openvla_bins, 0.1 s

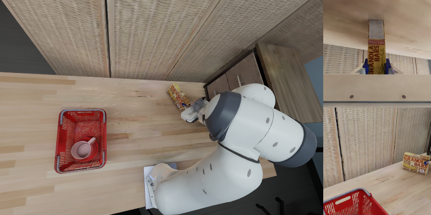R 157 -26 912, -62 -50 61, -78 47 -41, 25. Camera 868, 30 -30 -91

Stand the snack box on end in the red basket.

130 126 123 128 128 128 67
